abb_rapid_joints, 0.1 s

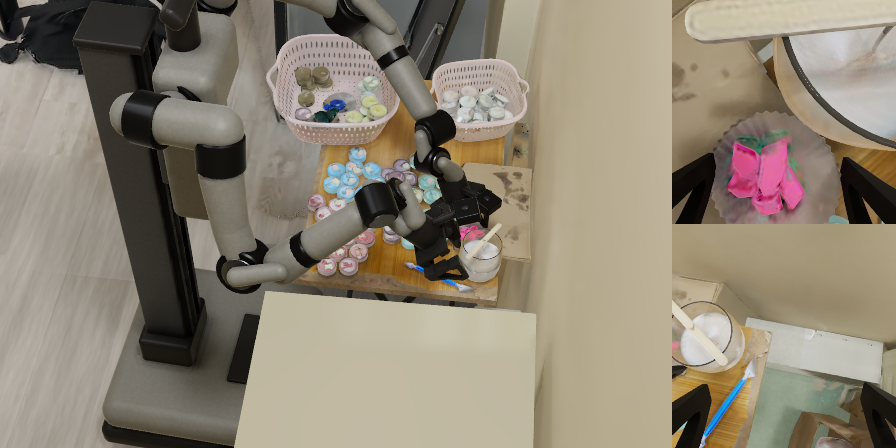R joints -10 20 4 -130 47 89 19, 562 -181 184, 65 17 -74, 26 -97 1, 89. L joints -63 12 -84 -61 81 29 6, 580 0 27, 40 -31 -86, -62 -79 0, 75. Torso joints 580. Base. Camera 559 -1402 1782, -11 61 -78, 98 18 0
T_ROB_R: MoveAbsJ [-9.5,20.0,3.6,-130.4,47.5,89.2,18.8], vmax, fine, tool0;
T_ROB_R: g_MoveTo 89.2;
T_ROB_L: MoveAbsJ [-62.9,12.4,-84.0,-60.7,81.2,28.5,6.1], vmax, fine, tool0;
T_ROB_L: g_MoveTo 74.9;
Set_torso [580.0];
Set_base [0.0,0.0,0.0];

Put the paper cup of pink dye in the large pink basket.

T_ROB_R: g_MoveTo 89.9;
T_ROB_L: MoveAbsJ [-63.5,13.7,-84.0,-63.0,82.5,29.3,6.2], vmax, fine, tool0;
T_ROB_L: g_MoveTo 72.6;
